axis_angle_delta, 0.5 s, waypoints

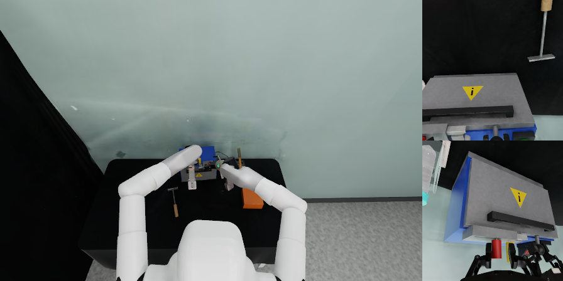R 637 24 202, 54 44 -71, -63 77 0, 26. L 637 130 193, 42 7 -91, -16 99 1, 22. Camera -103 12 1194, 69 0 -73, 3 -100 2

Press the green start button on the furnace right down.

right position: -5.3 -5.4 4.8; rotation: 0.60 -0.75 0.28 0.6; gripper: 2.5
left position: -0.3 0.3 2.4; rotation: -0.32 -0.95 0.00 0.6; gripper: 3.0
